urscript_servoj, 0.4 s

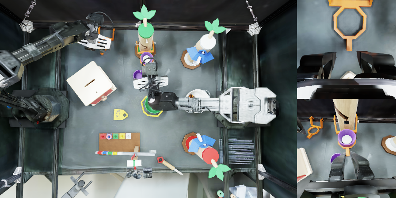R joints -4 25 11 120 -62 -63, 185 -25 78, 77 9 -64, 10 -100 -2, 11. L joints 48 13 17 3 57 -33, 287 216 55, 5 1 -100, -20 -98 -1, 36. Camera 2 -3 852, 6 -3 -100, 0 -100 3
servoj([-0.0639, 0.4301, 0.1992, 2.0882, -1.0772, -1.0959]) # right
rq_move(215) # right
servoj([0.8449, 0.2204, 0.3013, 0.0469, 0.9894, -0.5695]) # left
rq_move(127) # left

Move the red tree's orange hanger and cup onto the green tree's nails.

servoj([-0.0748, 0.4268, 0.2001, 2.1208, -1.0628, -1.1261]) # right
rq_move(255) # right
rq_move(125) # left
